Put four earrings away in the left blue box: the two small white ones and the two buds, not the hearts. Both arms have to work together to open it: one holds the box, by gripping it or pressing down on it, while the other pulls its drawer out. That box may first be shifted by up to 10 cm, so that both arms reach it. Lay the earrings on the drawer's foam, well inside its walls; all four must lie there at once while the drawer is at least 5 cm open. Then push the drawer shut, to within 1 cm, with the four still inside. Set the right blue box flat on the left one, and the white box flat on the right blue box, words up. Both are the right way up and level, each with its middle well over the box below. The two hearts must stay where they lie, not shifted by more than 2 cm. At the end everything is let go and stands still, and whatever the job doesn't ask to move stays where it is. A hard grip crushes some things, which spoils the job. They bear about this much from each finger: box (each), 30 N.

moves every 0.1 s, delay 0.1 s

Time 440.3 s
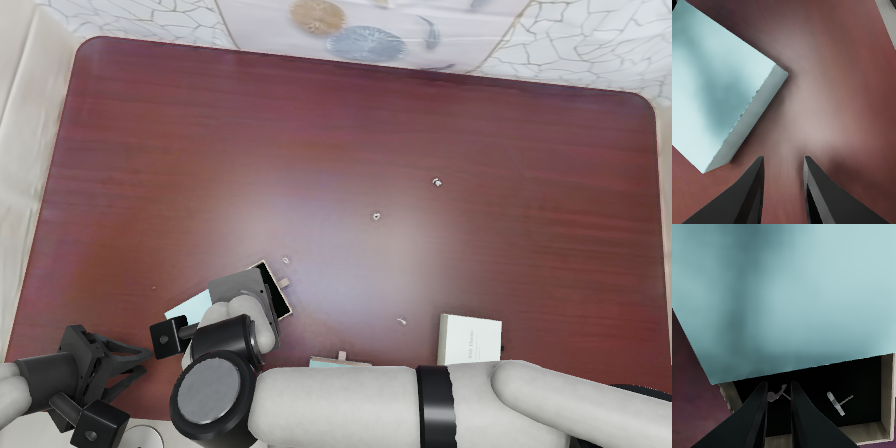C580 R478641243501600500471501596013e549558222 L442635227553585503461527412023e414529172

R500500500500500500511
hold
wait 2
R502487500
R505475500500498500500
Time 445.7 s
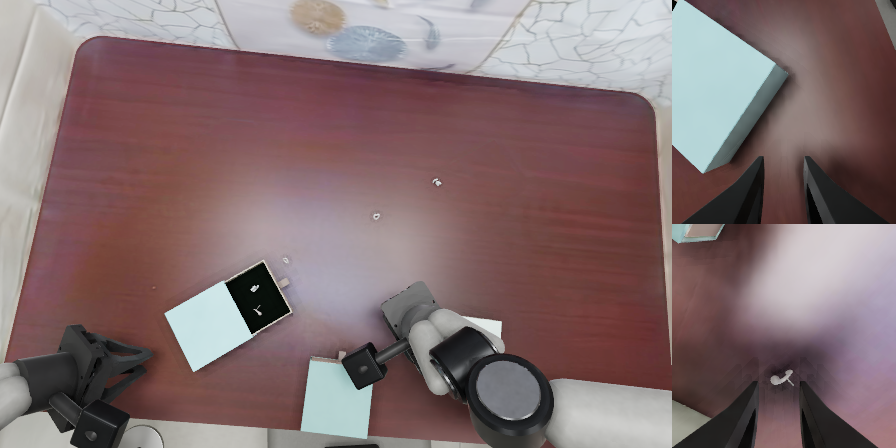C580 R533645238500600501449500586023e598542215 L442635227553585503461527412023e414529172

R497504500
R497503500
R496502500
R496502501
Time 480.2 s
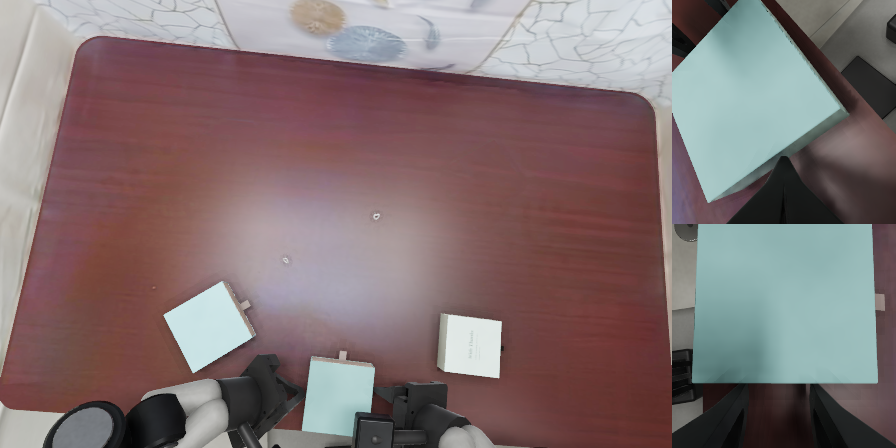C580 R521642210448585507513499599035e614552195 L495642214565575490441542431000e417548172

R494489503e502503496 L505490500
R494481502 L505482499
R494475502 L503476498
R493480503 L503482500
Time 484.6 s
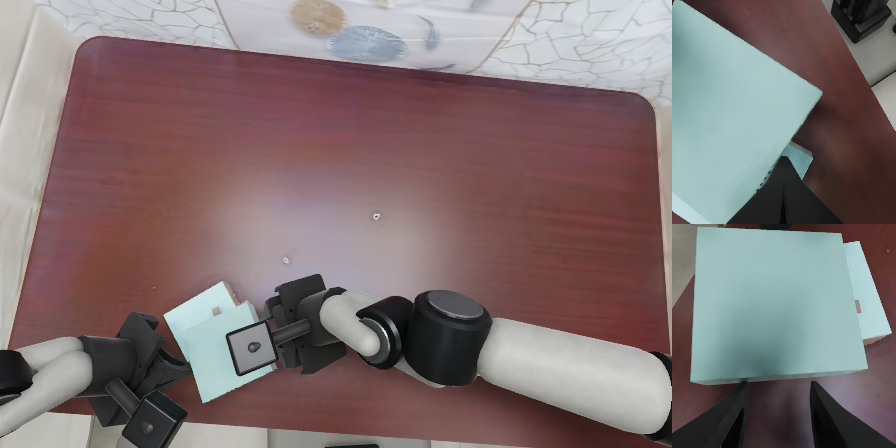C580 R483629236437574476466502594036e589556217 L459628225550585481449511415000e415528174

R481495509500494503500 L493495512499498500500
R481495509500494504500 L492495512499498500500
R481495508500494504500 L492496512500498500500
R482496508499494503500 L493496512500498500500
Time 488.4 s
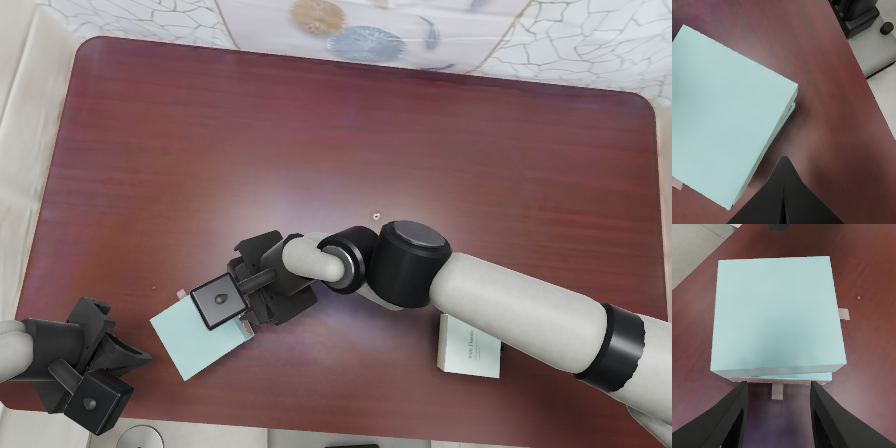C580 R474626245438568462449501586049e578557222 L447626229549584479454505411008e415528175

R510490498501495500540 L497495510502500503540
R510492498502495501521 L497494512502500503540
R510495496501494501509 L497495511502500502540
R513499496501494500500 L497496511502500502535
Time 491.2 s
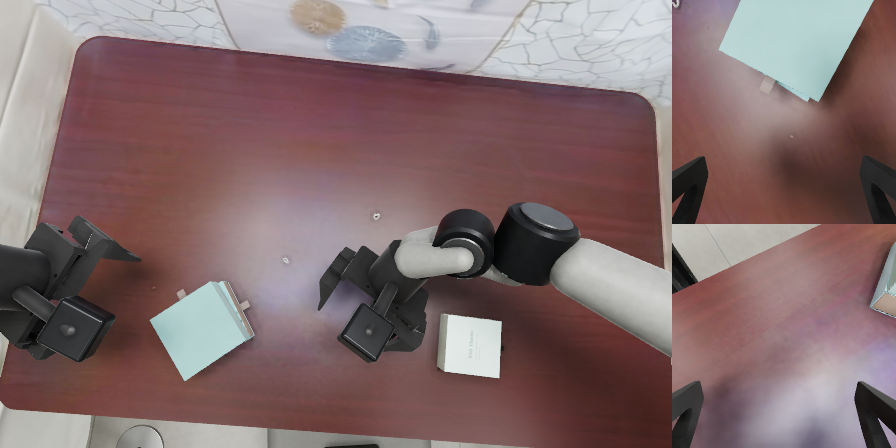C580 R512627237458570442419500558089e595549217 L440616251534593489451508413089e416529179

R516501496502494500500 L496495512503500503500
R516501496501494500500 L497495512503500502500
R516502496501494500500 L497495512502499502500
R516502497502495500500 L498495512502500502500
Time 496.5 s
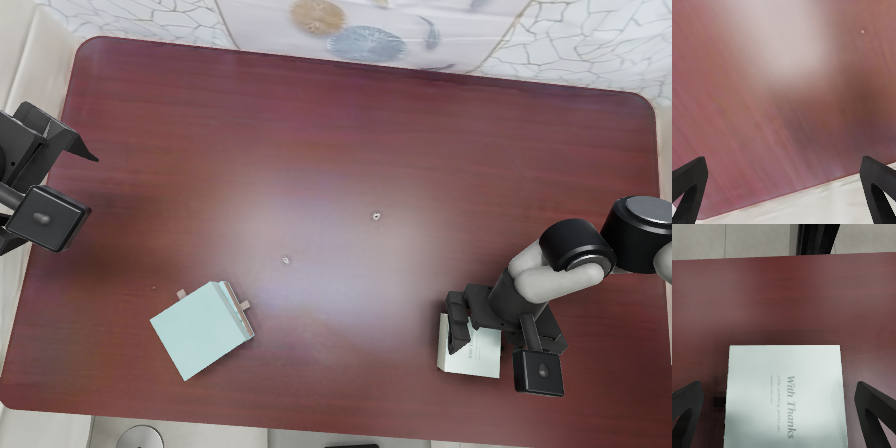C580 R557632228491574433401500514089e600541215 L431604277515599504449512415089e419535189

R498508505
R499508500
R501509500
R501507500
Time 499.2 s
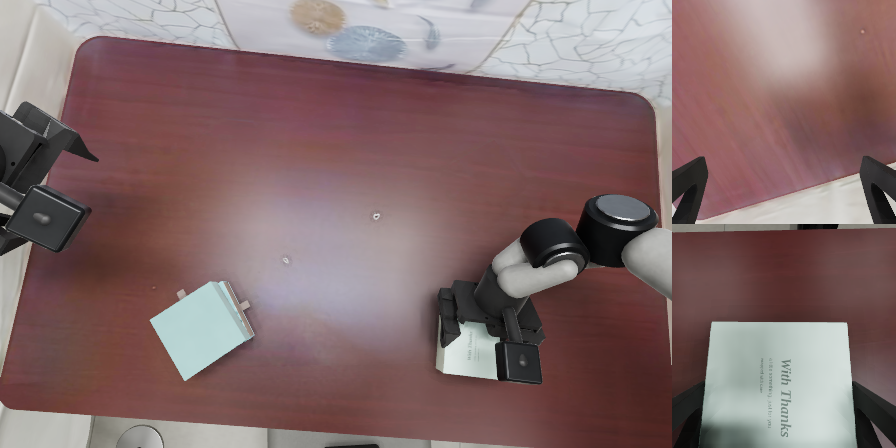C580 R553636228491574433401499512080e596543218 L431604277515599504449511415089e419535189

R468471508501509499500
R465481505500511499500
R464487503500511499500
R465491503500511499500
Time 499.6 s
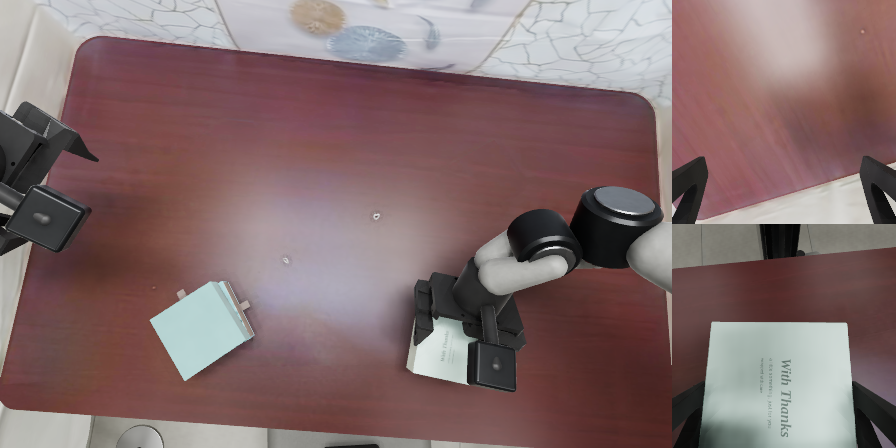C580 R540628231483575436403500526080e597537218 L431604277515599504449511415089e419535189

R478493501499506500500
R477493502499506500500
R471493503500509499500
R463490502500511500500
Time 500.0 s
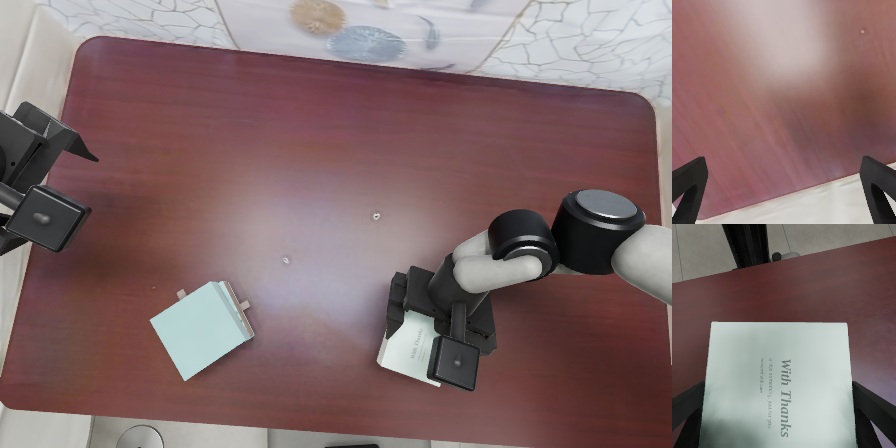C580 R530625232476575438407501537080e595536219 L431604277515599504449511415089e419535189

R474492500500506501500
R477494501500506500500
R471494502499509499500
R463490502499510500500
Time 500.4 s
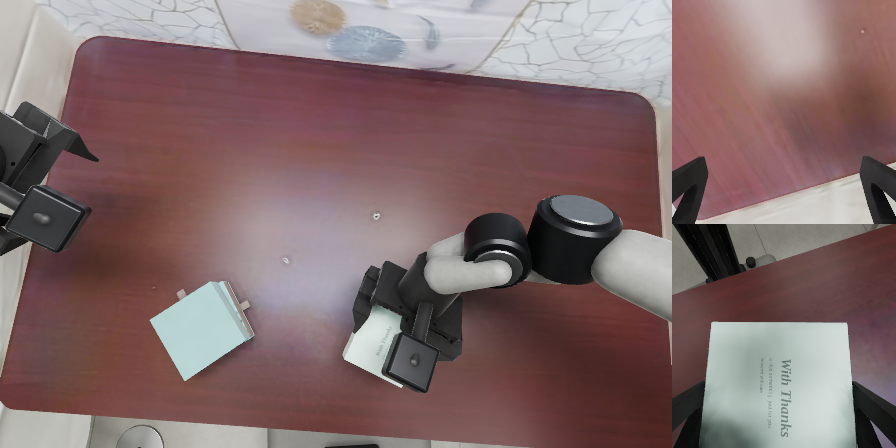C580 R519623233468575442412500548080e594535220 L431604277515599504449511415089e419535189

R474492499500505500500
R477493500500506500500
R472493502499509499500
R463491502499511500500
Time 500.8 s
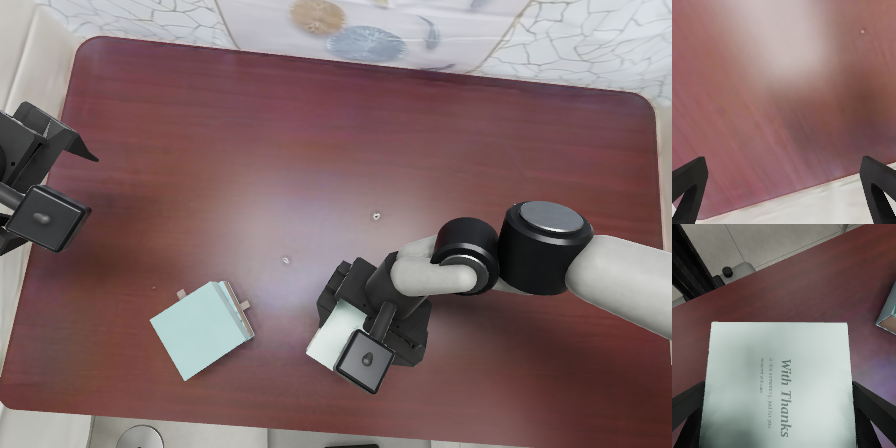C580 R507620235462575446418500557080e591535222 L431604277515599504449511415089e419535189

R474492499500505500500e495504503
R476494500500506500500
R471495503499509499500
R463495501499511500500
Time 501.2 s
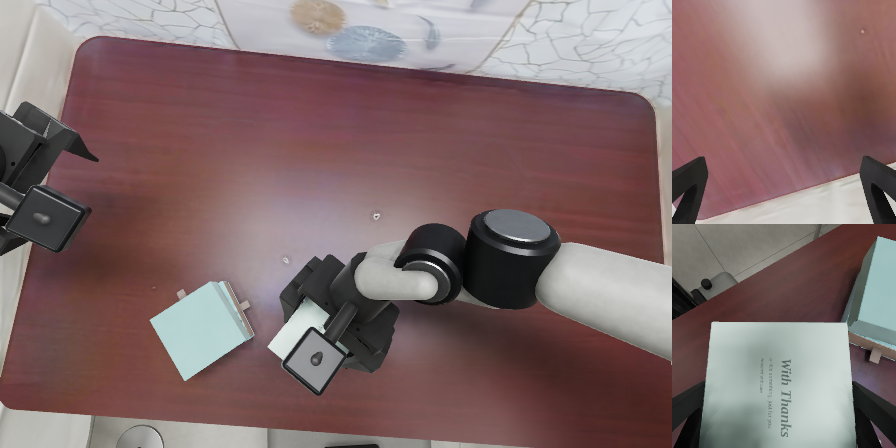C580 R497619236457576451425500566080e588536223 L431604277515599504449511415089e419535189

R471492498499506501500
R473494500499505501500
R471498503499507500500
R461497503499508500500
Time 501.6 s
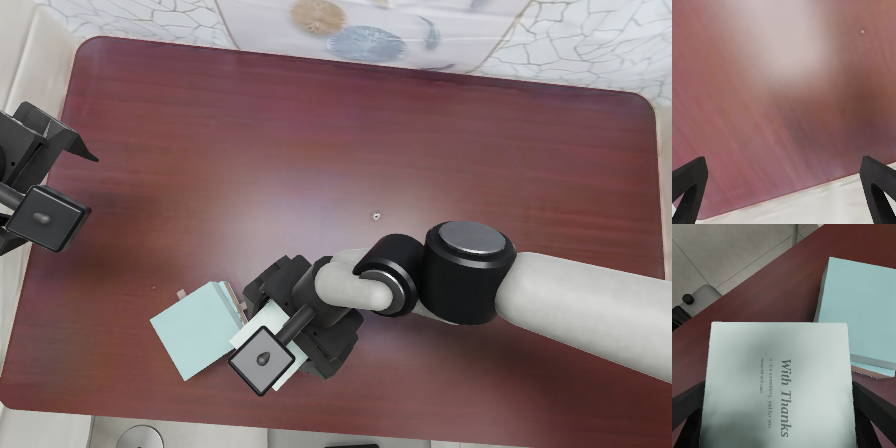C580 R485617236452575455432500573080e583538225 L431604277515599504449511415089e419535189

R473497499499504500500
R474498501500505500500
R471501504499508500500
R464500503499508500500
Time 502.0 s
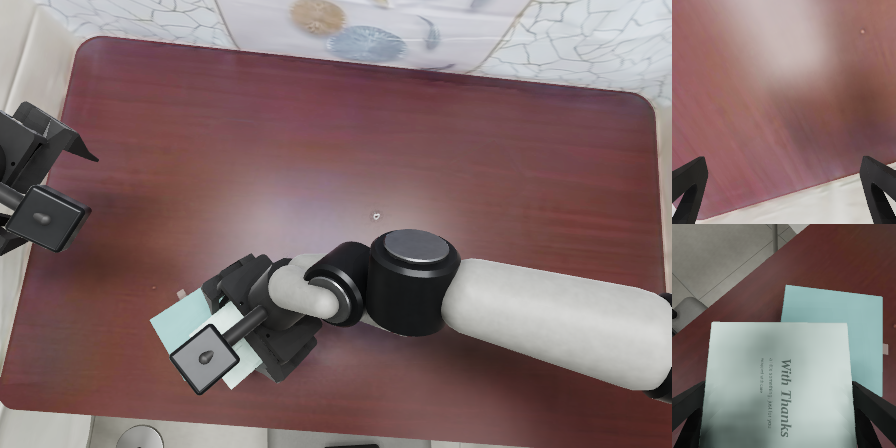C580 R473617237448575460438499579080e576541227 L431604277515599504449511415089e419535189

R474498498499504501500
R480500499499504500500
R483503503499505499500
R481503502499505499500
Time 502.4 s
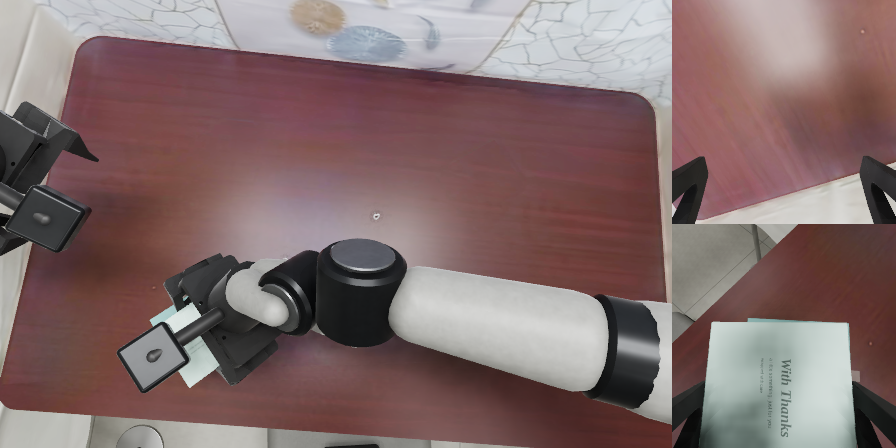C580 R464617237445575463443499582080e569544227 L431604277515599504449511415089e419535189

R486499498e493509499
R494504499e497509498
R500510500
R501512498
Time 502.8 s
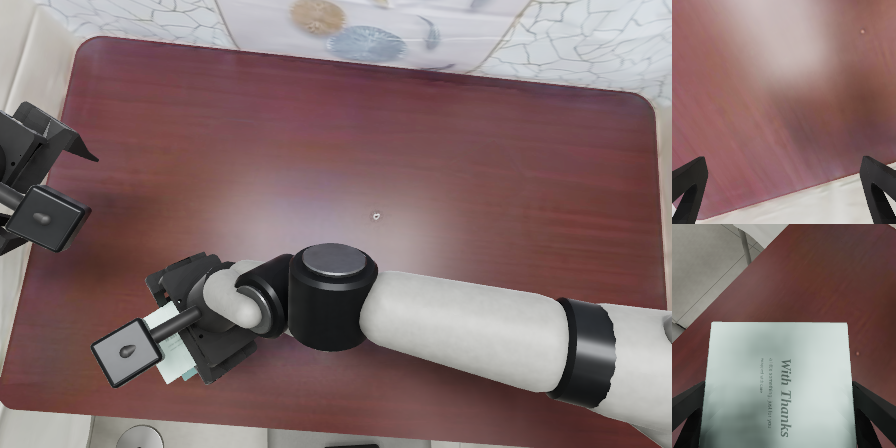C580 R460618238444574464446499584080e566547227 L431604277515599504449511415089e419535189

R500509497
R499505496
R500504497
R501506497
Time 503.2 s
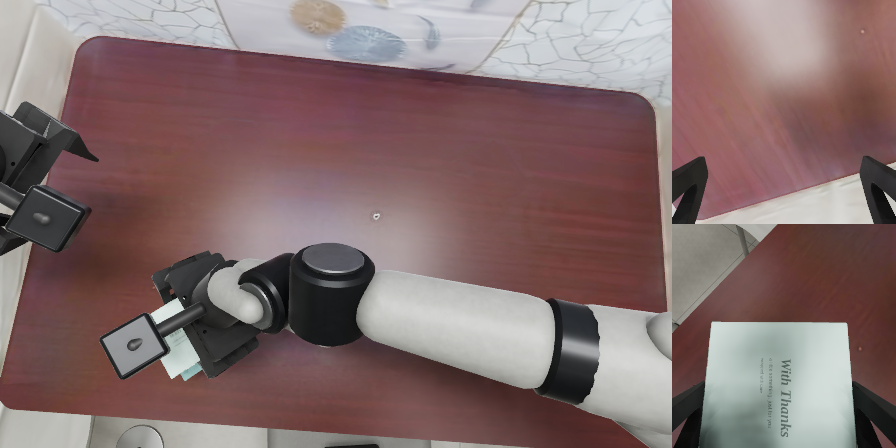C580 R459620238443574464446499584080e565549227 L431604277515599504449511415089e419535189

R501507497
R501507496
R501506496
R501504496
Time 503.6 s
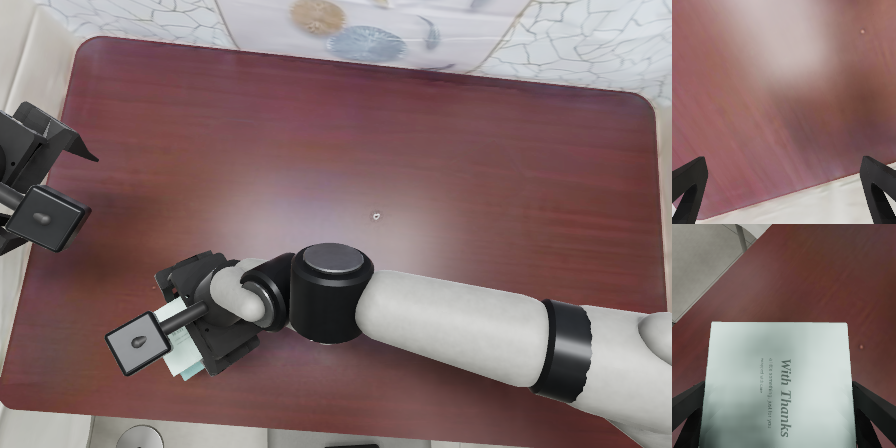C580 R460622238443574464446499584080e565549226 L431604277515599504449511415089e419535189

R501503497
R501503497
R501503497
R502503497
R502502497
R502502497
R501502497
R501502497
R501502498
R501502498
R501502498500500500514
R501502498500500500511
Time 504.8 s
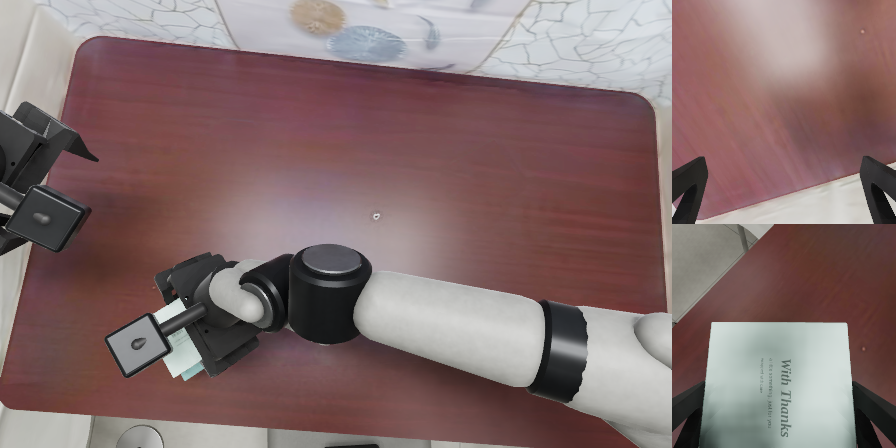C580 R459622237444574464445500584081e565550226 L431604277515599504449511415089e419535189

R500500500500500500508
R499496505
R499496503
R499498502
R503485504
R506472506
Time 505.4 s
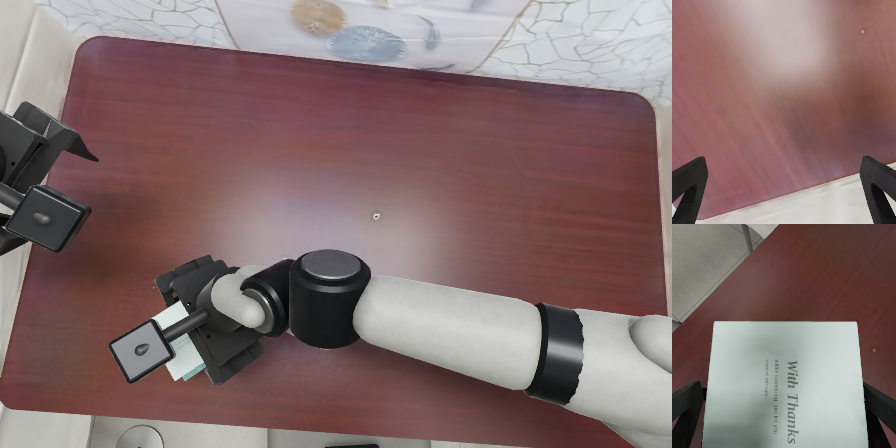C580 R460622236444574463445500583089e566548227 L431604277515599504449511415089e419535189

R515459513
R524456518
R520474514
R510492508
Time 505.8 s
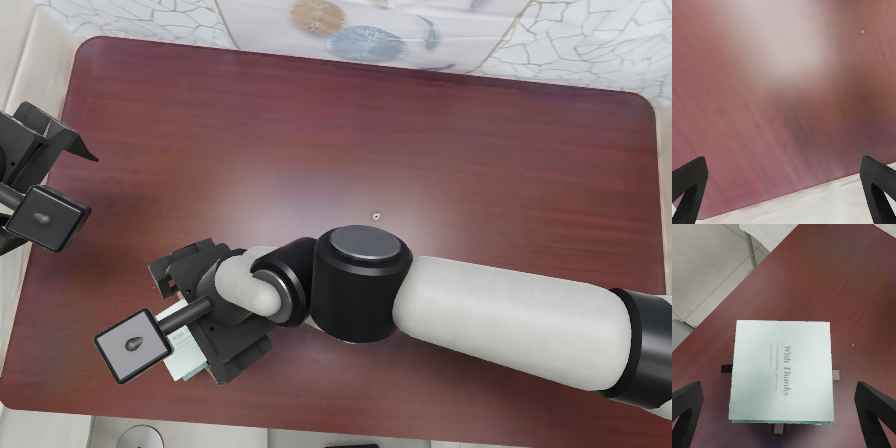C580 R466607242444575464445498583089e571541228 L431604277515599504449511415089e419535189

R501501499
R501502497
R500502496
R500502497
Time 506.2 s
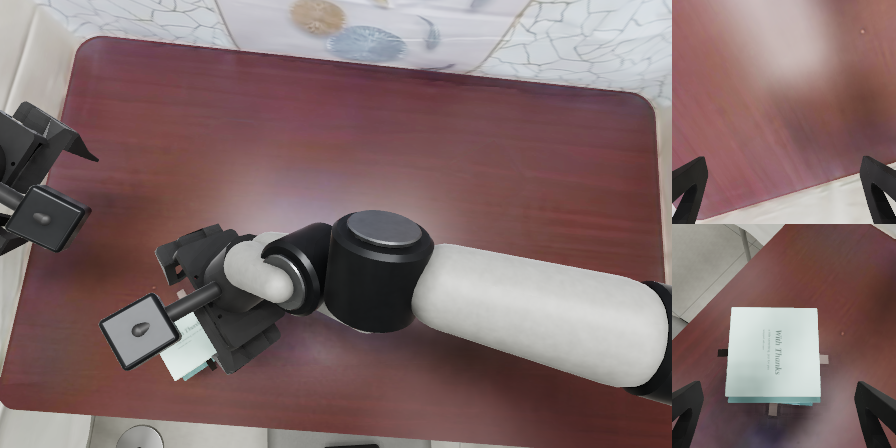C580 R466607242444575464445499584089e573540228 L431604277515599504449511415089e419535189

hold
hold
hold
hold
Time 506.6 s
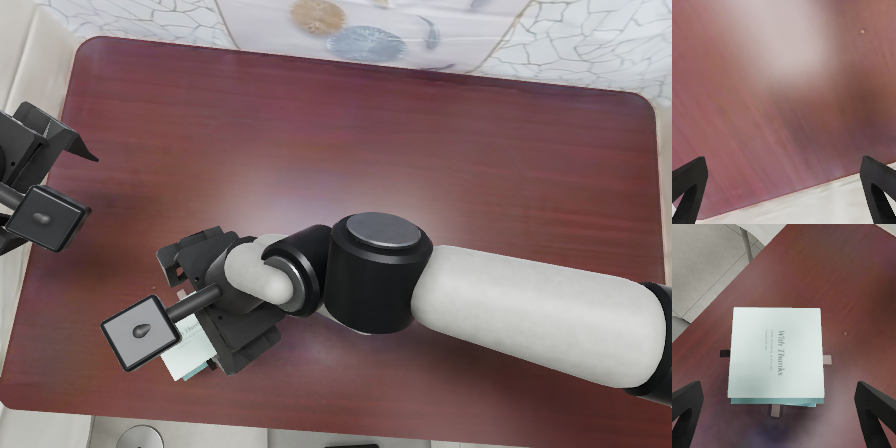C580 R466607242444575464445499584089e573540228 L431604277515599504449511415089e419535189

hold
hold
hold
hold
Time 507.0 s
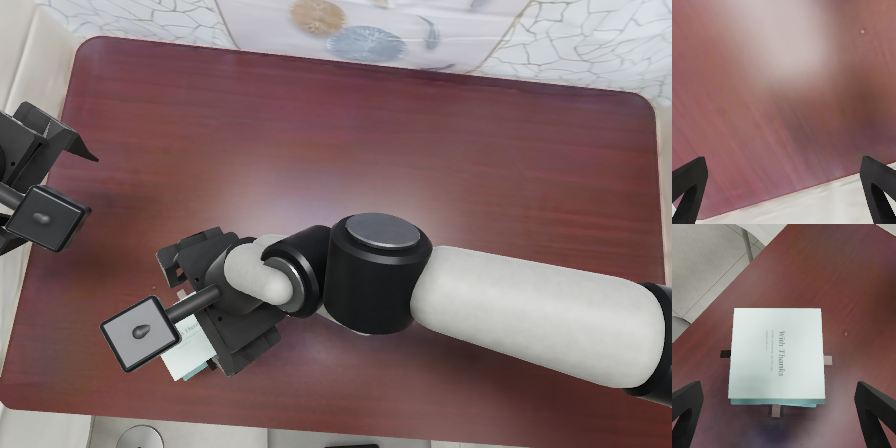C580 R466607242444575464445499584089e573540228 L431604277515599504449511415089e419535189

hold
hold
hold
hold
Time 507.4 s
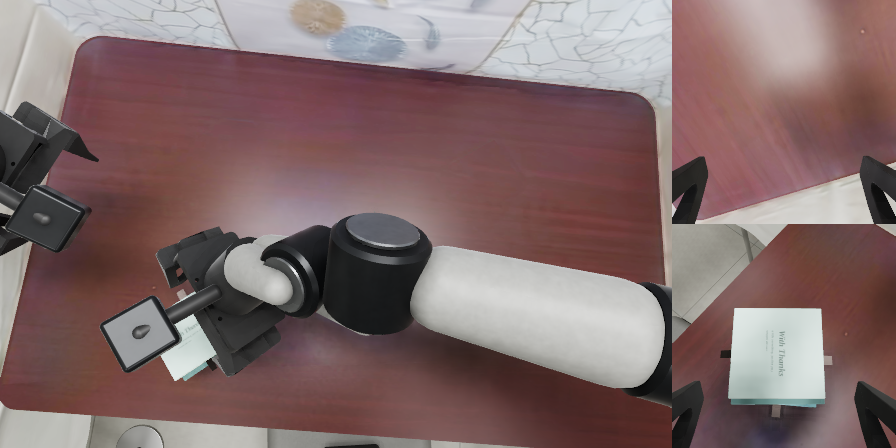C580 R466607242444575464445499584089e573540228 L431604277515599504449511415089e419535189

done
